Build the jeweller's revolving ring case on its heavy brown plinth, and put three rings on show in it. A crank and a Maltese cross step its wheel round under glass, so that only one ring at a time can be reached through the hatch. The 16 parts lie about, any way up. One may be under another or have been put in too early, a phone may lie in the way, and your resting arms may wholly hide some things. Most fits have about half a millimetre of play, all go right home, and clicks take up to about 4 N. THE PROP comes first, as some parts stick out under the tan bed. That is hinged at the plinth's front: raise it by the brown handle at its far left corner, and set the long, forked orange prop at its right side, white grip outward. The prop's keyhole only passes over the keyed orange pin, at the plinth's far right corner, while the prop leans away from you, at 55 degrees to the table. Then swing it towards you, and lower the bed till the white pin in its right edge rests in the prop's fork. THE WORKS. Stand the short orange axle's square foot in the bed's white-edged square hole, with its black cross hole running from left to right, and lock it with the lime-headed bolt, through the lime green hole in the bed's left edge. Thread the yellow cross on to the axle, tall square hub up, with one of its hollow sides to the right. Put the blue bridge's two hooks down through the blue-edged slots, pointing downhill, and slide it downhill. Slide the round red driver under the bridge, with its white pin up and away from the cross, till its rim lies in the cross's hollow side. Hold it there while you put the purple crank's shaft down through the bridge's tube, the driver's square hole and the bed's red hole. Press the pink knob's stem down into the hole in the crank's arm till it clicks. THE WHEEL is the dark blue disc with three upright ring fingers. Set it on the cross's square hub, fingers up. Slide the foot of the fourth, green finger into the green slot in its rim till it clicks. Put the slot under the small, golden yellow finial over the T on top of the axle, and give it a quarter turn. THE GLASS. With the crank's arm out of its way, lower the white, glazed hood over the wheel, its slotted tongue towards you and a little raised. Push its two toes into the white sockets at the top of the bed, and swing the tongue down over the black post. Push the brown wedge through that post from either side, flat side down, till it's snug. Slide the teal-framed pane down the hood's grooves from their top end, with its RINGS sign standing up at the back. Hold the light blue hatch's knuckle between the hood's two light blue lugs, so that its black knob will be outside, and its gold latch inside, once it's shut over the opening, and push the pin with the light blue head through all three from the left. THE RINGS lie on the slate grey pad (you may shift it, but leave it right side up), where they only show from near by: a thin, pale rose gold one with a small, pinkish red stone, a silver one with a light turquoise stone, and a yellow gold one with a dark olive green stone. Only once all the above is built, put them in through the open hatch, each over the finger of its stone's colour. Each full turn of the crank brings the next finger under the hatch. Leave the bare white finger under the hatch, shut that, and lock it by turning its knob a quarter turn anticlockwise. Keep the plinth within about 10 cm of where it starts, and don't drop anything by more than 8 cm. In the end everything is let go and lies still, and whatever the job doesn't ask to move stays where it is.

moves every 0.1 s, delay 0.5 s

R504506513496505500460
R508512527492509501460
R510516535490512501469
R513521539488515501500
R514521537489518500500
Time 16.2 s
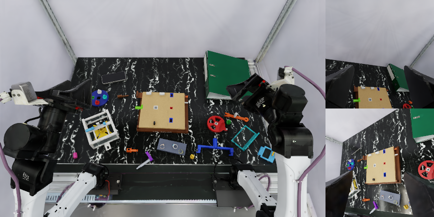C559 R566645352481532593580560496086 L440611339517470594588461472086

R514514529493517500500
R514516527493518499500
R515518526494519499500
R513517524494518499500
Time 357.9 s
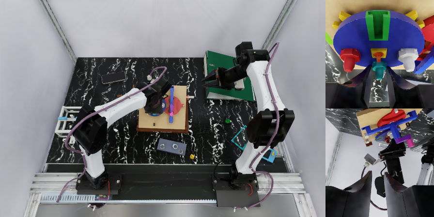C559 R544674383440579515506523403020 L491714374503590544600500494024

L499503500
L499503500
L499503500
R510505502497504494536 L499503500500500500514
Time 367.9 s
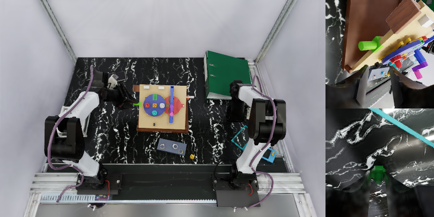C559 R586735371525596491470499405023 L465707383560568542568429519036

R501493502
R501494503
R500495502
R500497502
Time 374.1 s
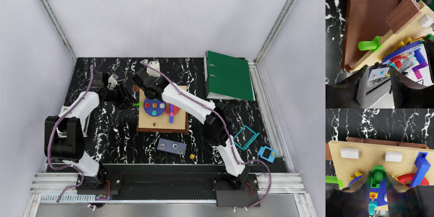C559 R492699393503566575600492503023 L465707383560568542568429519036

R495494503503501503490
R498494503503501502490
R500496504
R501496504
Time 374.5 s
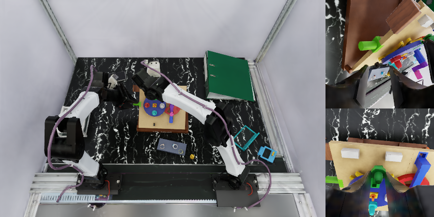C559 R492699393502565576600492504023 L465707383560568542568429519036

R502498502
R502499501
hold
hold
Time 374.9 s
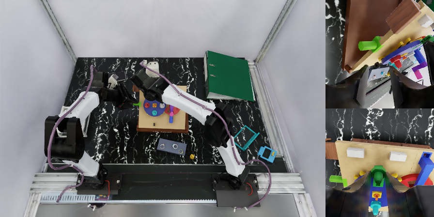C559 R490699393500564577600494504023 L465707383560568542568429519036

hold
R500501499
R501501498
R501502498
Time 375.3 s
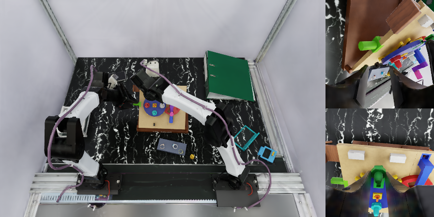C559 R490698393501563578600495504023 L465707383560568542568429519036

R502502498
R501503498
R501504498
R500504498
R500504499
R500504499
R500504499
R500504498
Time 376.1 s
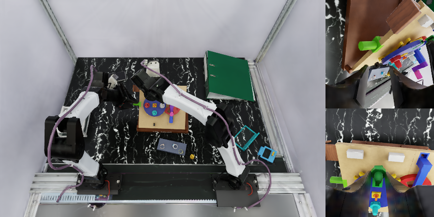C559 R490698393501563578600495503023 L465707383560568542568429519036

R499503499
R498503498
R498503498
R498503497
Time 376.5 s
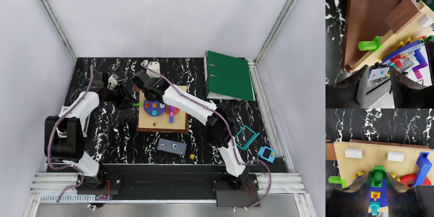C559 R491699392501563578600494503023 L465707383560568542568429519036

R498503497
R499503497500502501490
R499503498500504502490
R499504497500505503490
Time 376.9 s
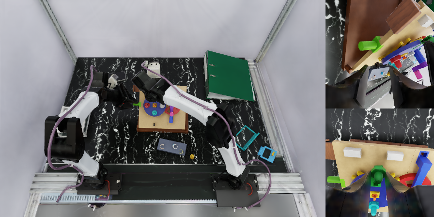C559 R491699392501563578600494503023 L465707383560568542568429519036

R500505497500505503490
R500505497500504502490
R501505497
R501505497
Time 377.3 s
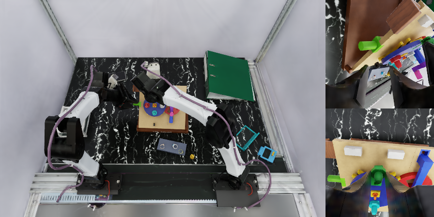C559 R491699392501563578600495503023 L465707383560568542568429519036

R501505498
R500505498
R500505498
R500505498
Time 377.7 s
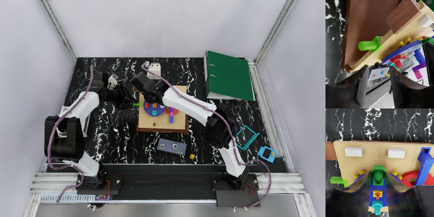C559 R491699391503562579600498498023 L465707383560568542568429519036

R500505498
R500504498
R500504498
R500504498
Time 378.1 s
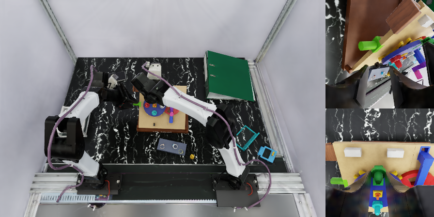C559 R491699391503561579600498497023 L465707383560568542568429519036

R500504498
R500504498
R500504498
R500504498
R500503498
R500503498
R500503498
R500503498
R500502500498498498490
R499501502498497498490
R499501503498497498490
R499501503498498498490
R499502504498498499490
R500503504
R500504505
R499505504
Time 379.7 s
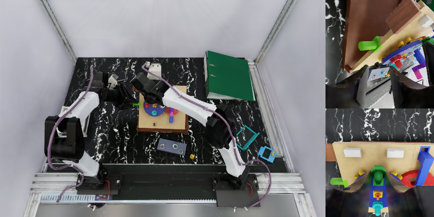C559 R491699391503561579600498497023 L465707383560568542568429519036

R498505503
R498505503
R498505502
R499505502
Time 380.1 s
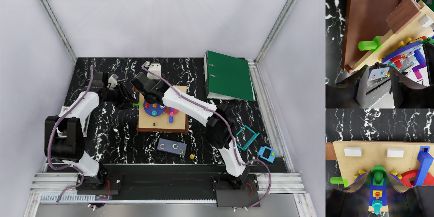C559 R491699391503562579600498498023 L465707383560568542568429519036

R499506501
R498506500
R498506500
R498506499
R498506498
R498506498
R498506498
R499505498
R499505498
R499505498
R499505498
R499505498
R499505498
R499505498
R499504498
R500504498
R500504498
R500504498
R500504498
R500504498
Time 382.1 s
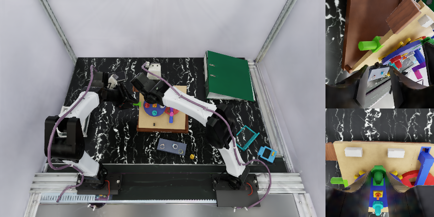C559 R490699391502561579600498498023 L465707383560568542568429519036

R500504498
R500504499
R500503499
R500503499
R500503499
R499502499
R499502499
R500502499
R499502499
R500502499
R500502499
R500502499
R500502499
R500502499
R501502502498498498490
R502502504497497497490
R502502505497498497490
R503503505497499497490
R504503505497500498490
R505503504
R505497508
R506498508
R505498507
R505498506
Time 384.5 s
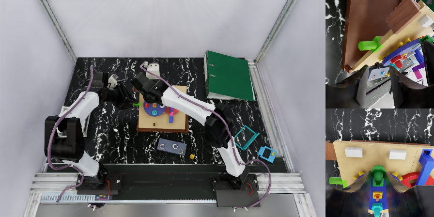C559 R490700391502563577600495502023 L465707383560568542568429519036

R505498505
R504499504
R503499503
R503499503
R503499502502502501490
R502498501
R502499500
R502498500
R502499500
R502499500
R502499500
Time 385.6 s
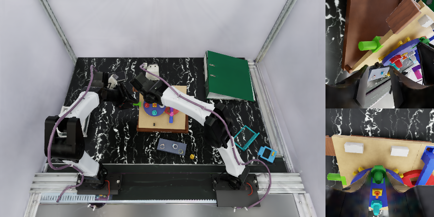C559 R490701391501564576600494503023 L465707383560568542568429519036

R502498500
R502499500
R502499500
R502499500
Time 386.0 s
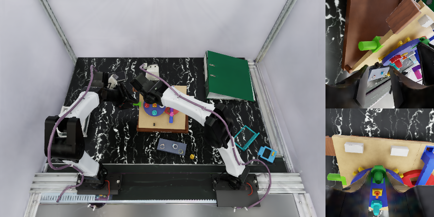C559 R490701391502564577600494503023 L465707383560568542568429519036

R502499500
R502499500
R502499500
R502499500
R502499500
R502499500
R502500498
R502500497500503502490
R502501495500504503490
R502502494500504503490
R502503493500505504490
R502504492499505503490
R501505492499505503490
R501505491499505503490
R501503492499505504490
R502499498501506504490
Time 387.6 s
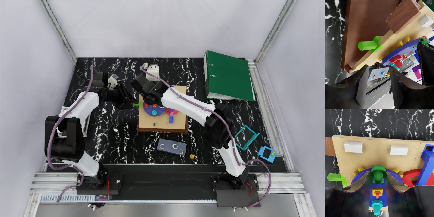C559 R490701390502563577600495501023 L465707383560568542568429519036

R502500498500504504490
R502502496499503503490
R502504495498502502490
R502505494497502501490
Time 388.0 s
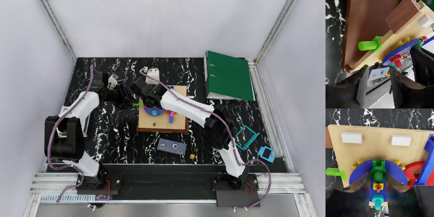C559 R490704387503565576600495500023 L465707383560568542568429519036

R502507493496501500490
R502509491495500500490
R502509491495500500490
R502509491495500500490
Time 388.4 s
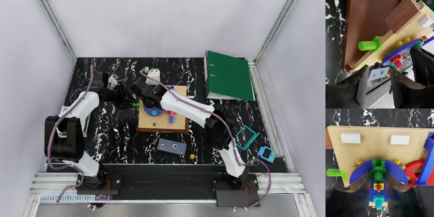C559 R490704387504565576600497498023 L465707383560568542568429519036

R502508491496501500490
R502509491496501500490
R502509491495500500490
R502509491495500500490
R502508491496500500490
R502509491496500500490
R502509491495500500490
R501509491495500499490
R501509492495500499490
R502509492495500499490
R502509491495500499490
R501504495498500500514
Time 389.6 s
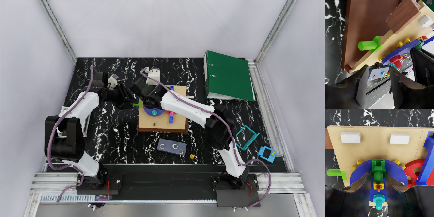C559 R490704387503564576600498497023 L465707383560568542568429519036

R500500499500500500514
R500500499500500500513
R499490508505503503500
R501477517508506505500
R501466520510507506500
R500455517512507507500
R498446515513507508500
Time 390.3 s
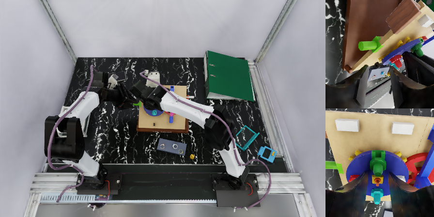C559 R490707382503569572600495501035 L465707383560568542568429519036

R501442510511505507500
R504439505509504506500
R513441497505501505500
R521443490502498503500
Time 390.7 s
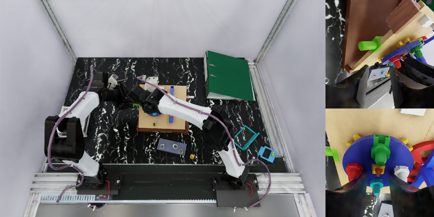C559 R490710378504573568599490505036 L465707383560568542568429519036

R522446491502498503500
R525447487501496503500
R527453484500494503500
R526459487501495503500
